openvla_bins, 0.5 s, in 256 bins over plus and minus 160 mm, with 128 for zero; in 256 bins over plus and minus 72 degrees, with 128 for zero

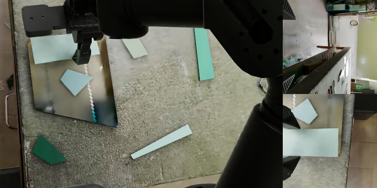R -158 -119 818, -32 19 93, -23 -97 12, 61. L -527 -254 698, -9 -88 48, 95 7 31, 108. Camera 845, 33 -19 -93

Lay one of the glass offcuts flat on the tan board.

127 128 129 128 128 128 119 128 128 128 128 128 128 255
